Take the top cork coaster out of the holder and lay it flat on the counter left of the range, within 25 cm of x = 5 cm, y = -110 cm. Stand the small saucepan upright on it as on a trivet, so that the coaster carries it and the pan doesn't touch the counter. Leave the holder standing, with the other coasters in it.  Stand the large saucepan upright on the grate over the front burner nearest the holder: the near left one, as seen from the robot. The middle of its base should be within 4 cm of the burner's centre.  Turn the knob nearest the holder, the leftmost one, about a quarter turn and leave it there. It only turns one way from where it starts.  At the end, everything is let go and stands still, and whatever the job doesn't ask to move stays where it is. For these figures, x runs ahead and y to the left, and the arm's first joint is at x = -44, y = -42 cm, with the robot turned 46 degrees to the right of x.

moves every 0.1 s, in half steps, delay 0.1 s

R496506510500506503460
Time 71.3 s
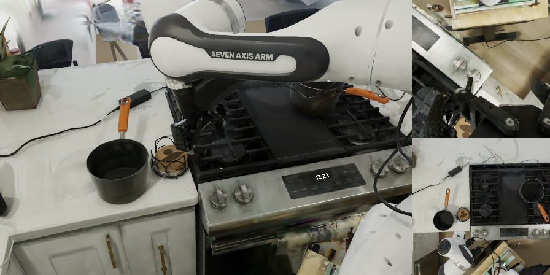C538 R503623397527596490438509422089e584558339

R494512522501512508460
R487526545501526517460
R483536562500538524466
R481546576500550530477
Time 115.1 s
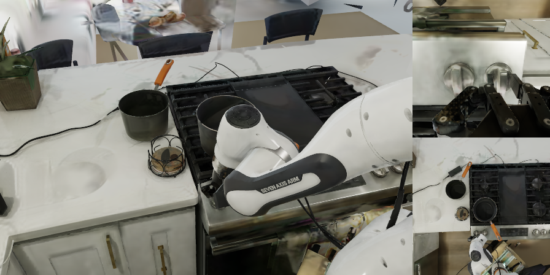C538 R511679414493596525403499476034e590560324

R493498507
R496498504
hold
hold
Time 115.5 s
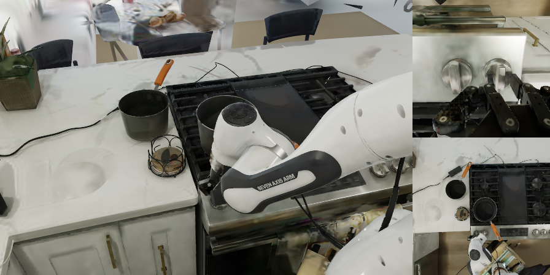C538 R510679416493596526403500476034e588560326

R503498497
R504498496
R504498496
R504498496
R503498497
R503498497
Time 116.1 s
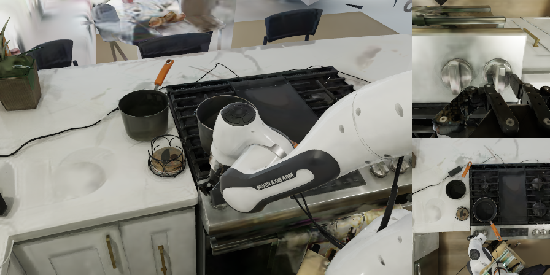C538 R510679416494597525403500476034e588560326

R501496499
hold
hold
hold
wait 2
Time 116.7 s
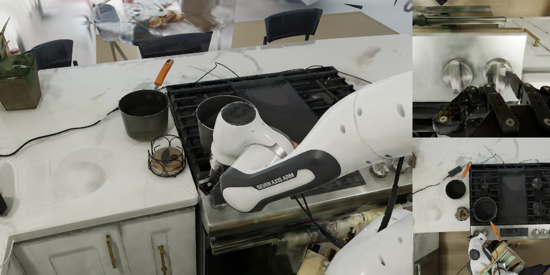C538 R510679416494597525403500477034e588560326

hold
hold
hold
R501502496500498500466
R501502496500498500466
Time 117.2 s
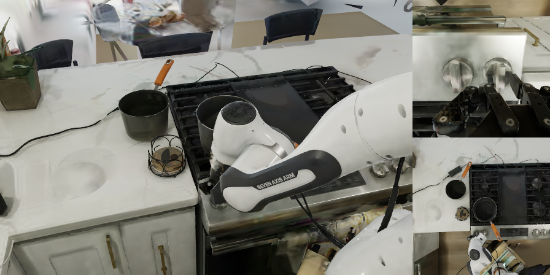C538 R510678416494596526403500477033e588560325

R503502497500496500469
R503502497500496500480
R503502497500476494489
R503502497502458489489
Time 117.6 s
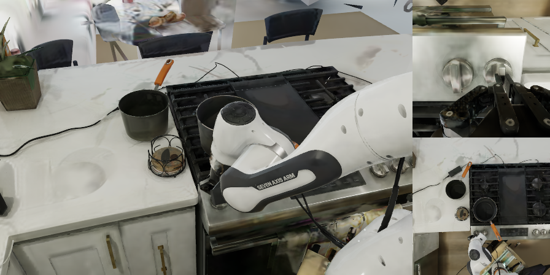C538 R510678415494596526403501475011e589560326

R503502497503426481489
R503502497506402476490
R503502497505382470490
R503502497506372466490
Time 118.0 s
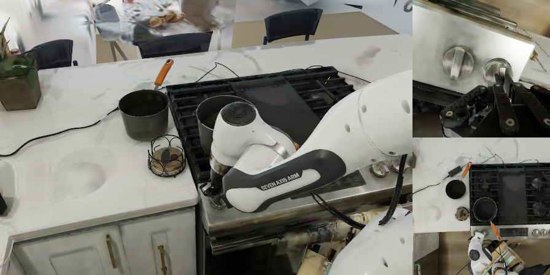C538 R510678415494596526419511443011e590560328

R503502497506368466490
R504502498506366463490
R504502498505378467490
R504502498505390470490
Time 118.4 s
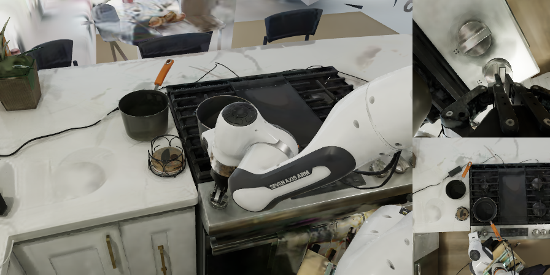C538 R510678415493596526473524407011e594560331

R503502500503414476490
R503502500502430480490
R503502500501456487490
R503502500499474492490
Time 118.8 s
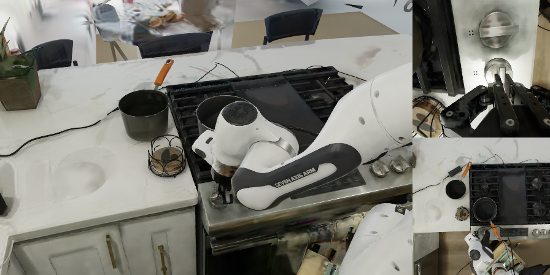C538 R510678415493596526518527405011e597560334

R503502500500488494490
R503502500498494496490
hold
hold
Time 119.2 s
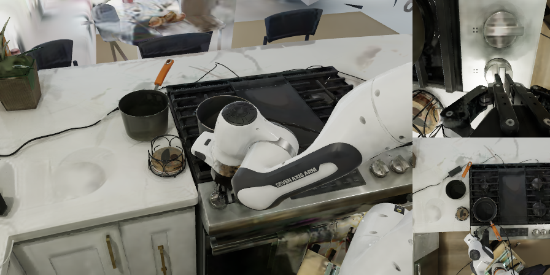C538 R510678415493596526524527407011e597560335

hold
hold
R503500500499498499523
R503500500499498499523
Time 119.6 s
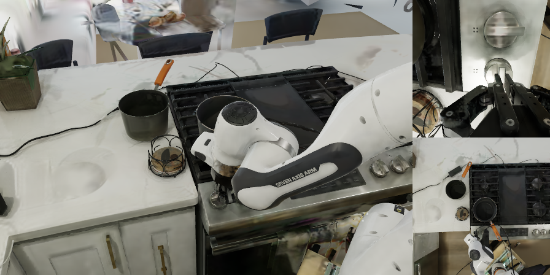C538 R510678415493596526525527407011e597560335

R504488496499498499523
R500472497500498500513
R498448493
R498432490
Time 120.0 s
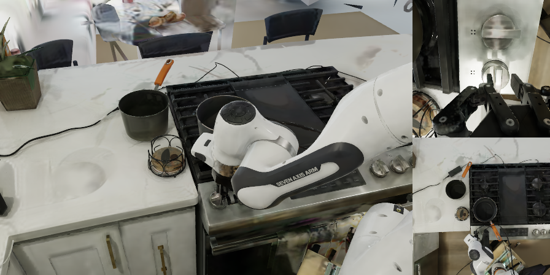C538 R511678414496597525527526407035e599560334

R500410482
R498396475
R498396472499500507500
R497402470499500507500
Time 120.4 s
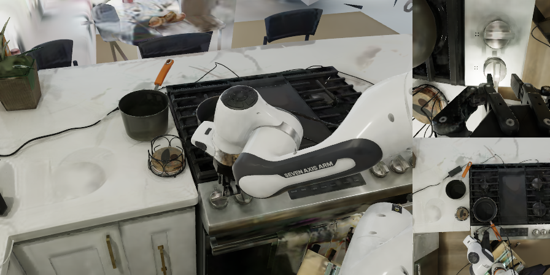C538 R512666412497596526527526407035e606563330

R496422475498500506500
R493442478
R492466485
R490482491
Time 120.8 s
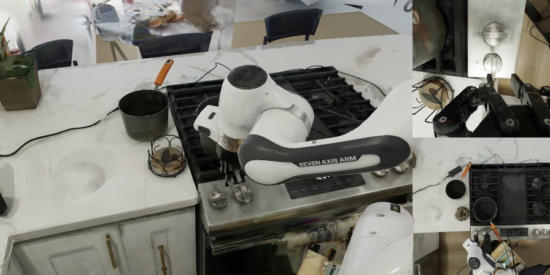C538 R513655409496596526526527407035e614567326

R487494494
R486496495
R486498495
R486498495
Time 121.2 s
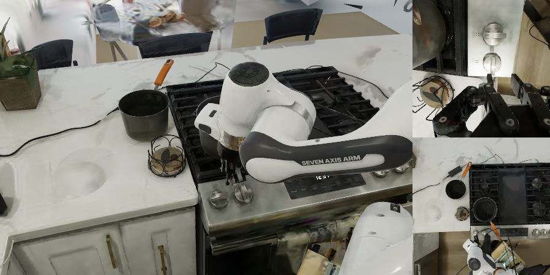C538 R514654409495596526526526407035e615567325

R489498498
R492498503
R495500506
R498502506
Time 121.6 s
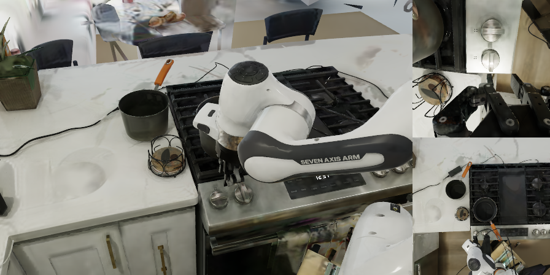C538 R512653408494597525526526407035e615567325

R499502507
R500502506
R499502504
hold
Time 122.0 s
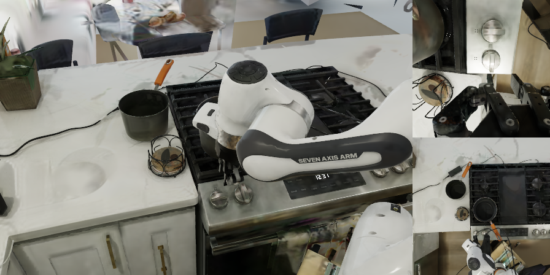C538 R512653408495597525526525407035e614567325

hold
hold
hold
hold
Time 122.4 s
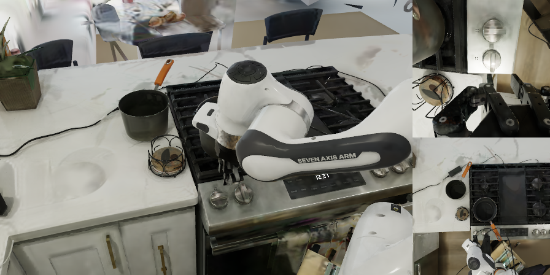C538 R512653409494597525526526407035e613567325

hold
hold
hold
hold
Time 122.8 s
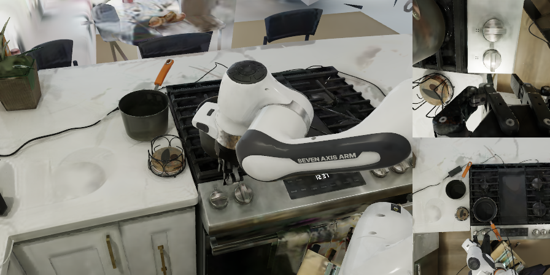C538 R512653409494597525526526407035e613567325

hold
hold
hold
hold
